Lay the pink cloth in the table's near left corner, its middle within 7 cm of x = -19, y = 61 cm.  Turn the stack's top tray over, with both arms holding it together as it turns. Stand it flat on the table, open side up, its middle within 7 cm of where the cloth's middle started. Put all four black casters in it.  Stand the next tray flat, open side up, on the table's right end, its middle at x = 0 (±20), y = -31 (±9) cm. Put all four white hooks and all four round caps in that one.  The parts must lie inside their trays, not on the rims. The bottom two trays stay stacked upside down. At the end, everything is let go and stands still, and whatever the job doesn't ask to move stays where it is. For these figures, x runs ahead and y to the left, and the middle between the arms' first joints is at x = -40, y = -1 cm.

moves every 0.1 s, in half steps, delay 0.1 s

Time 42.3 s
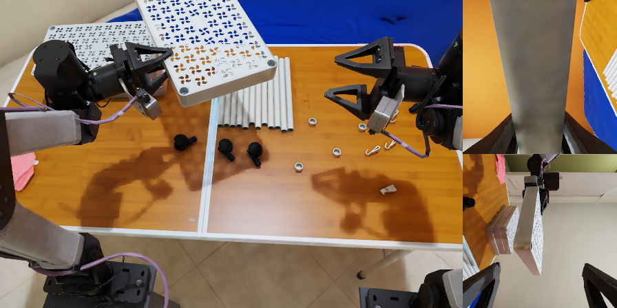C560 R535605349402501518499400500077 L468610367594498535499600508034

L567500451480548502490
L549510465479538504490
L540518473476530504490
L532524482473526504490
L532526485473522504490
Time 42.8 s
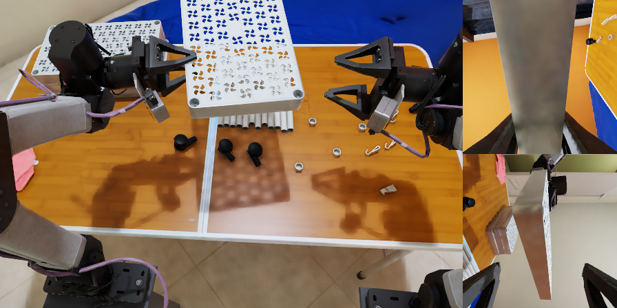C560 R535605349402501517499400500077 L480603357600498507501599512034

L529528490473520504490
L523528493472516506490
L517530501472512506490
L516530502472510506490
L517532501472510506490
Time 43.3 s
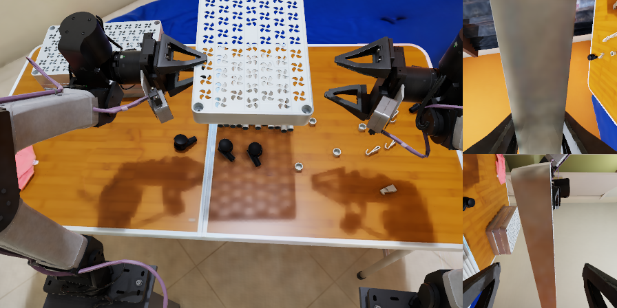C560 R535605349402501517499400500077 L484602354600499496502599512034

L518532499472510506490
L518532499472510506490
L515532504475508506490
L509534507475504506490
L507534511475502506490
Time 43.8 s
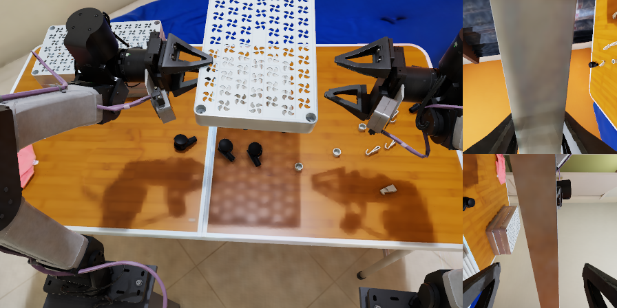C560 R535605349402501517499400500077 L486601353600499490502599511034

L504534511472500506490
L504534511472500506490
L504534511475500506490
L505530509476500504490
L503522505482500503490
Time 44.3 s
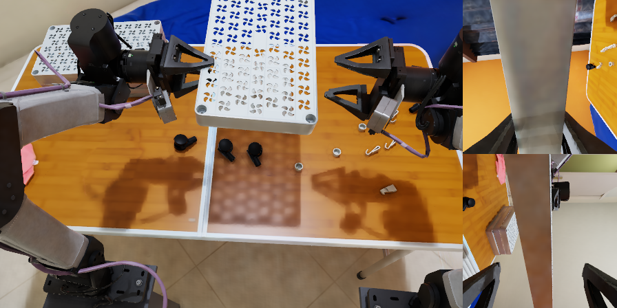C560 R535605349402501517499400500077 L486603353600500490501600507034

L502512501488500503490
L500504500492500501490
hold
hold
hold
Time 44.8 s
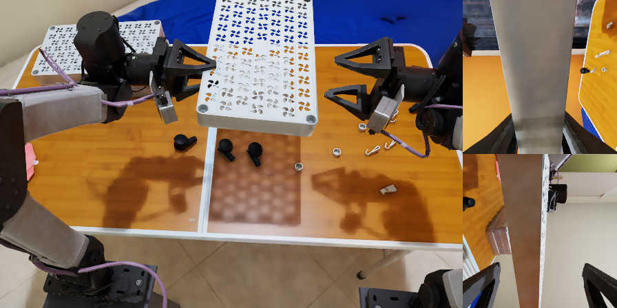C560 R535605349402501517499400500077 L487606354599500490500600499034

hold
hold
hold
hold
hold
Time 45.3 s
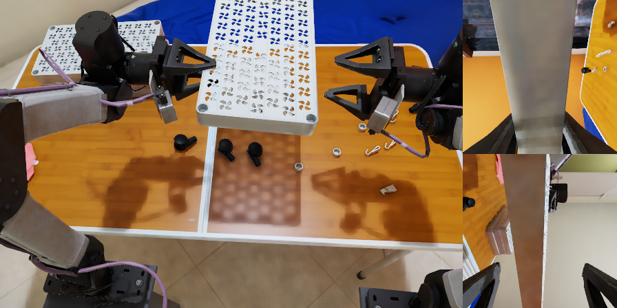C560 R535605349402501517499400500077 L487605354599500490500600501034

hold
hold
R486508502
R473518502
R455518508502496501500
R449510513503496500500
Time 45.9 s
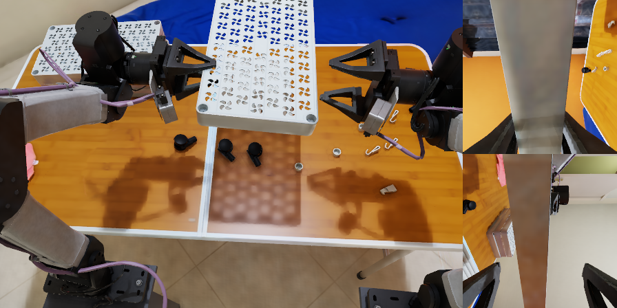C560 R531607348401501515499400501077 L487605354599500490500600501034

R452500518504496501500
R471486518509500502500
R478478518509500502500
R479478517509500502500
R476478514507498501500
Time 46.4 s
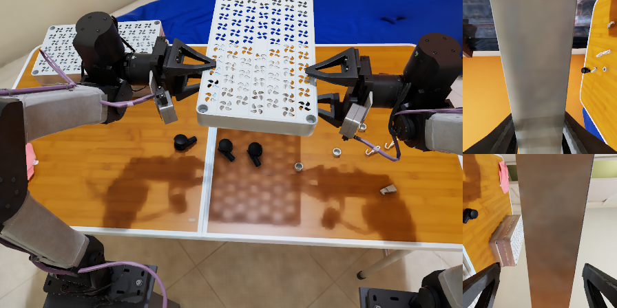C560 R524610349401501511499400503077 L487605354599500490500600500034

R482480513507498501500
R494476511506502499460
R503472510504502501460
R505468507504504501460
R507466503504504501463 L500496500
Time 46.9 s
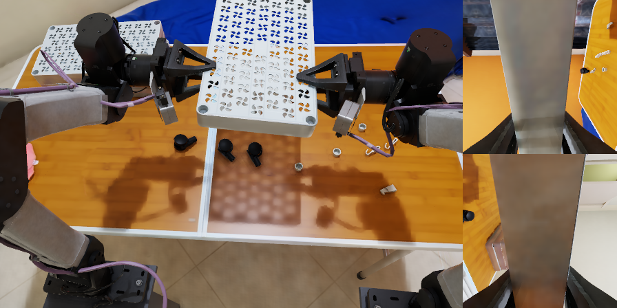C560 R521609349400501509499400502037 L487606354599500490500600499034

R509464502504504501464 L500496500
R507464503504502501465 L500496500
R507466503504502501465 L500496500
R506466502 L500496500
R506466502504502501490 L500496500
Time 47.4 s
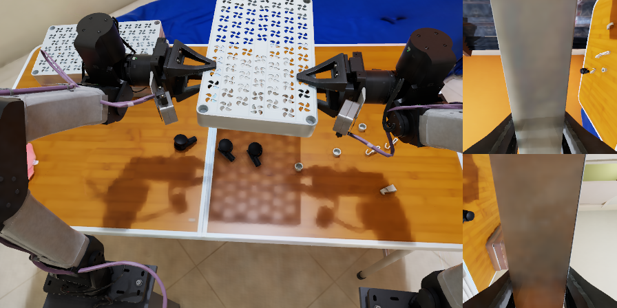C560 R521609349400501510499400502037 L487606354599500490500600499034

R506466502488502503490 L500496500485500503490
R506466502468502505490 L500496500465500505490
R504470501447502506490 L500498500444500506490
R504474501431502509490 L500502500430498508490
R505476504416502509490 L500502500413498510490
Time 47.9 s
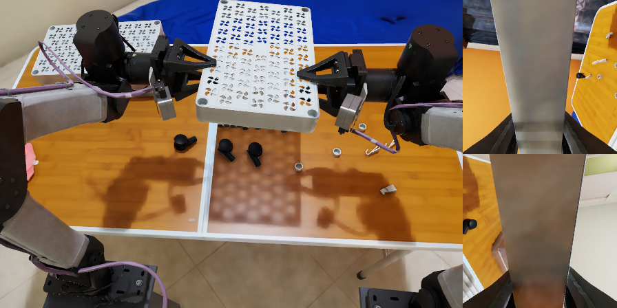C560 R521608349400501509500402518037 L487605354599500489498599483034

R505478504404502511490 L500504500402500511490
R503480505388504513490 L498504499386500514490
R503482505376504514490 L500504497374500514490
R505486507361504514490 L500504497359500516490
R505486507349504515490 L498500496349500515490
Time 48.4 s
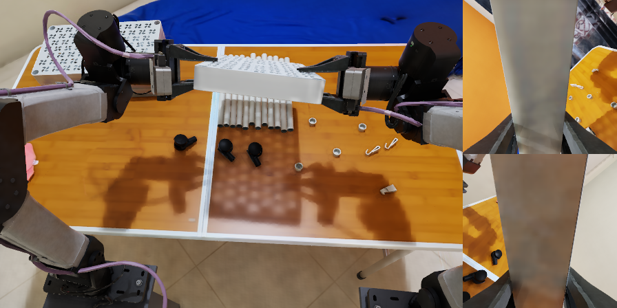C560 R521606349400501508505436576037 L487605355600501491493564424034

R505490507341504516490 L498500496341502516490
R503494505334502516490 L498498493335502517490
R505498504333502517490 L498498493334502516490
R505502504333500517490 L498498493334502516490
R503504502341500516490 L498494493342502515490
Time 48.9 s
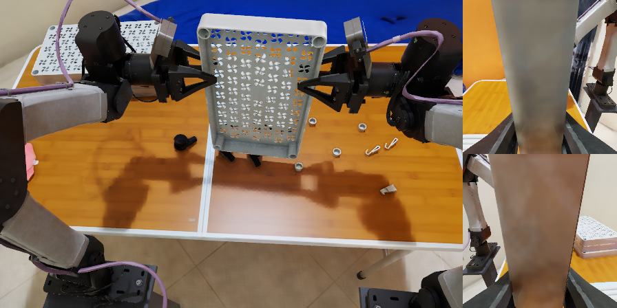C560 R522605350400501509509517598036 L487606355600501491491483402034

R503504502349500515490 L499492494351502514490
R504506501364500514490 L498490496364502514490
R504508501375500513490 L498490496373502511490
R503508500389498511490 L500488497389500511490
R504510498400498510490 L498488499400500510490
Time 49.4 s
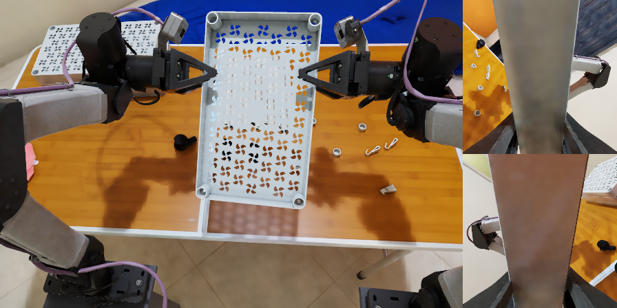C560 R522604351400500510504589545036 L487607355599500489495411455034

R502510497413498510490 L498488499413500507490
R502508497420498508490 L499486502420500508490
R501510496445496505490 L499486502445498505490
R502510494469496503490 L499486502469498503490
R502508494485496503490 L500486503484498500490
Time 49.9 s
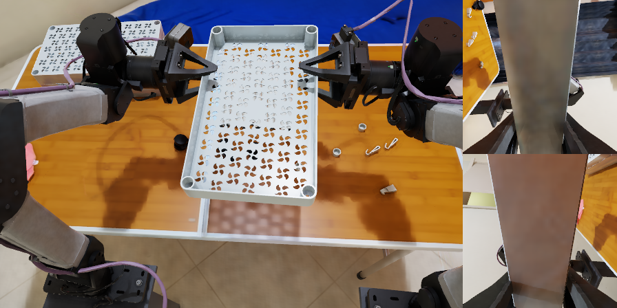C560 R522604351401500511500600503036 L487607354599500488500400497034

R502508494492496501490 L499486504493498499490
R502508494 L499486504
R502508494 L499486504
R501508493 L500488503
R501508493 L500488503
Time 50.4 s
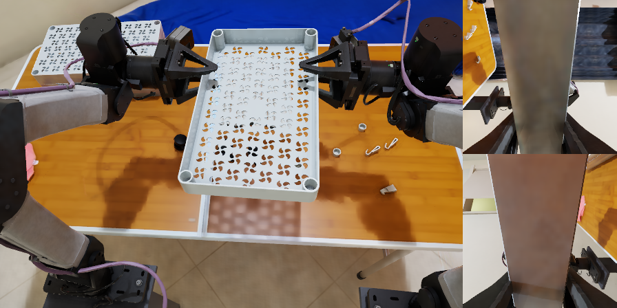C560 R522604351401499511499600498036 L487607354599500488500400502034

R499510494 L500490503
R499510494 L500492503
R499512494 L500494503
R499512494 L499496504
R498512496 L499496504
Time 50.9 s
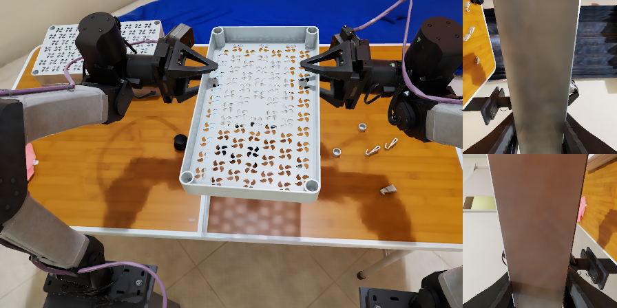C560 R522604351401499510499600501036 L487606354599499488499400500034

R498512496 L499496504
R498512496 L499496504
R500510497 L499496504
R498510499 L499496504
R500508500 L499498504
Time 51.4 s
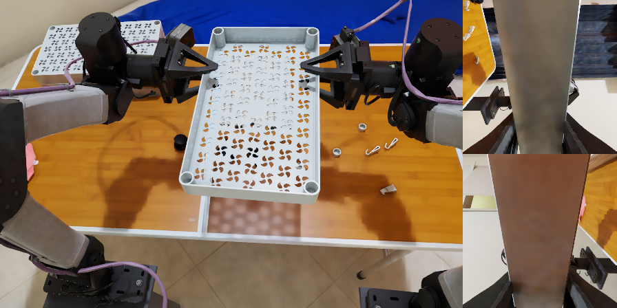C560 R522604350400499510499600501035 L487606354599499487499400500034

R500508500 L499496504
R500506500 L499496504
R500506500 L499496504
R500506500 L499496504
R500506500 L499496504
R500504500 L499496504
R500504500 L499496504
L499496504
L499496504
L499496504
L499496504
L499496504
L499496504
L500496503
L500498503500498500540
L499498504500498500540
L498502499500500500536
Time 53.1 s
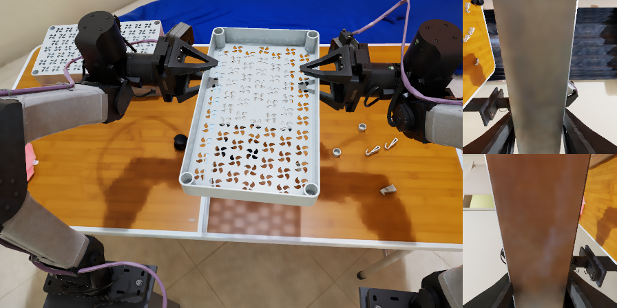C560 R522608350400500508500600499034 L487602357600499492499400499072

R501478506 L501524483498508503500
R501478506 L501526480498510503500
R501476506 L501526480498510503500
R501476506504504501490 L501524480496510502500
R501476506506504502490 L502524481493510502500
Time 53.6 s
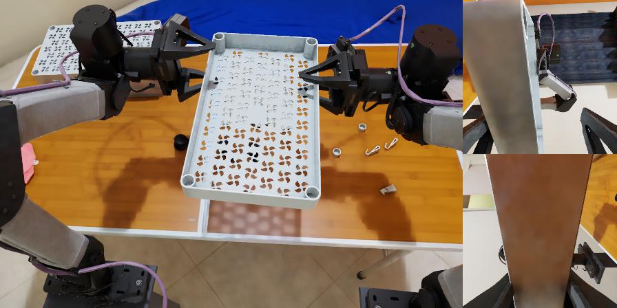C560 R522608349400501507500600496034 L487603357600499493499400497076

R499476507509504502490 L499520482492504504500
R499476507512504502490 L501514483492496507500
R499476507512504502490 L499510482489482514500
R502478507512504502490 L498508480487470520500
R502482504510504500490 L497516482486464527495
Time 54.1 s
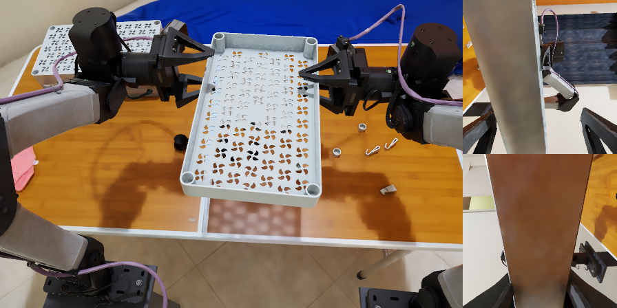C560 R522607350400500507500600496034 L486603354600502497502400498076

R500488503507504501490 L497530485481462533495
R500496503 L499540489480464541495
L496540492483466547500
R500504503 L495530493487470551500
R499506502 L492524491493472553500
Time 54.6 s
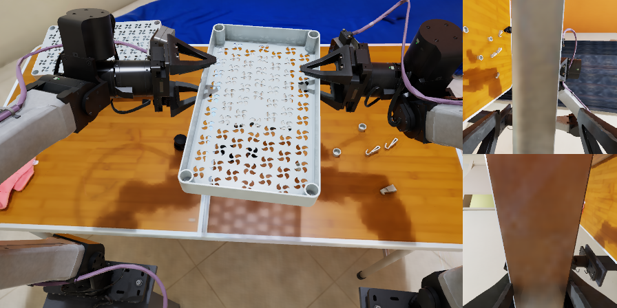C560 R522605350400499509499600500034 L486603350595525519524403504070

R499506502 L487528487493476556500
R500504500 L486530486495480557500
R500504500 L484528488497484559495
R500504500 L483526486499488558495
R500504500 L482528488501490560500
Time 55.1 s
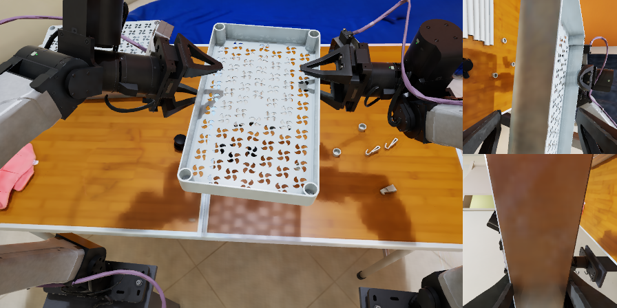C560 R522605350400499509499600500034 L485602347581551529553415504066

R500504500 L480532489500490561500
R500504500 L481536492500492561500
R500504500 L479534491501492562500
R500504500 L478530493503496561500
R500504500 L478526493505500561500
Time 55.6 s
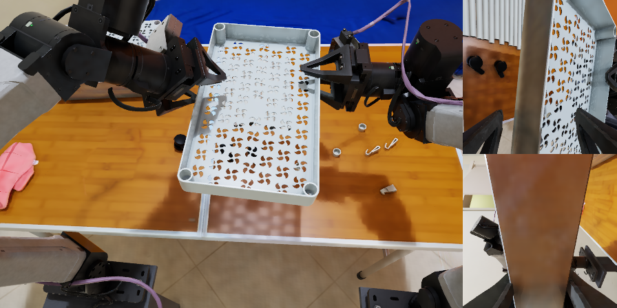C560 R522605350400499509499600500034 L484604344560573533577437501065

R500504500 L477524494505502561495
R500504500 L476524491507502562495
R500504500 L476522491507504562500
L473522492507504562500
R500504500 L475522496508502555500
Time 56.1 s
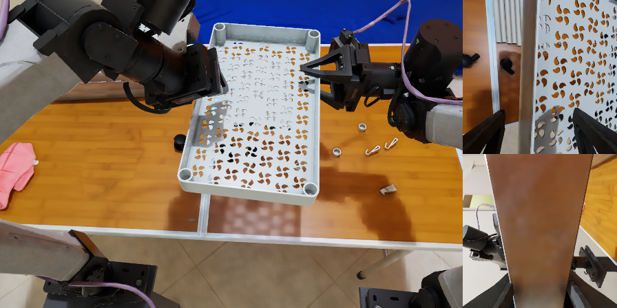C560 R522605350400499509499600500034 L484604342539585535592461492061

L478524495505502548500
L481524498505502542500
L487520500504504539500
L489520501504504537500
L492520501505502532500
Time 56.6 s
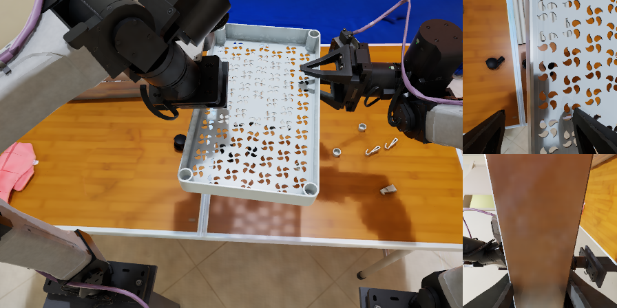C560 R522605350400499509499600500034 L483607340518591538598486485061

L488516503503498522460
L485510506502494514460
L485508506500494510460
L488510503500494510478
L496510502499496507491
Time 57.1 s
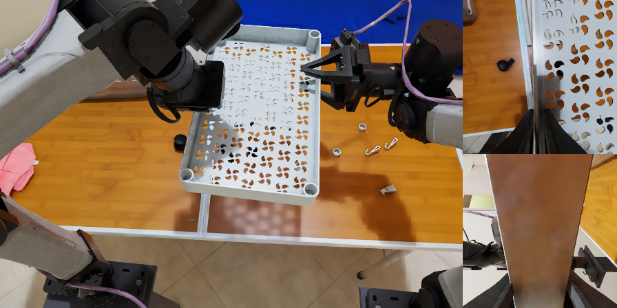C560 R523605350400500509500600501034 L481607341512591540599494484006

L503508500
L506508499497494500500
L506508499496494499500
L504508501496494499498
L504506501496494499498
R500496497 L506504499497494498498
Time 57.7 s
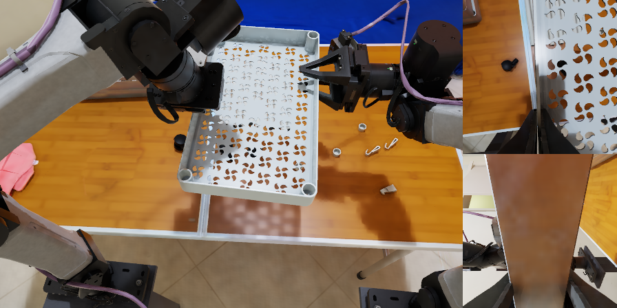C560 R522606350400500509500600500034 L480608341510591540599497484003

R500496497 L506504499
R500496497 L504504501
R501494498 L503502502
R500494500 L505502504
R500492500 L505502504
